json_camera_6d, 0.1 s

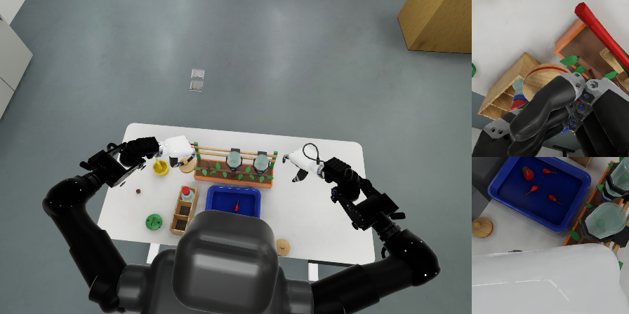R 189 52 1016, -46 53 71, -40 -84 37, 66, tips -37 117 193, -32 202 194, -41 131 146, -61 134 136, -82 139 129. L -192 22 1109, 22 69 69, 82 -51 25, 15, tips 52 115 185, 56 168 196, 56 125 144, 76 130 135, 97 134 126. Camera 1180, 2 -44 -90
{"right": {"position": [0.189, 0.052, 1.016], "rotation": [-0.794, 0.114, -0.597, -0.399, -0.839, 0.370], "gripper": 0.066, "thumb": [-0.037, 0.117, 0.193], "index": [-0.032, 0.202, 0.194], "middle": [-0.041, 0.131, 0.146], "ring": [-0.061, 0.134, 0.136], "little": [-0.082, 0.139, 0.129]}, "left": {"position": [-0.192, 0.022, 1.109], "rotation": [-0.526, -0.508, 0.682, 0.822, -0.510, 0.253], "gripper": 0.015, "thumb": [0.052, 0.115, 0.185], "index": [0.056, 0.168, 0.196], "middle": [0.056, 0.125, 0.144], "ring": [0.076, 0.130, 0.135], "little": [0.097, 0.134, 0.126]}}

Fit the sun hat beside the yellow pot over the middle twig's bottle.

{"right": {"position": [0.189, 0.052, 1.016], "rotation": [-0.794, 0.112, -0.598, -0.398, -0.839, 0.371], "gripper": 0.071, "thumb": [-0.037, 0.117, 0.193], "index": [-0.032, 0.202, 0.194], "middle": [-0.041, 0.131, 0.146], "ring": [-0.061, 0.134, 0.136], "little": [-0.082, 0.139, 0.129]}, "left": {"position": [-0.144, -0.008, 1.082], "rotation": [-0.480, -0.540, 0.691, 0.851, -0.478, 0.219], "gripper": 0.000, "thumb": [0.052, 0.115, 0.185], "index": [0.056, 0.168, 0.196], "middle": [0.056, 0.125, 0.144], "ring": [0.076, 0.130, 0.135], "little": [0.097, 0.134, 0.126]}}
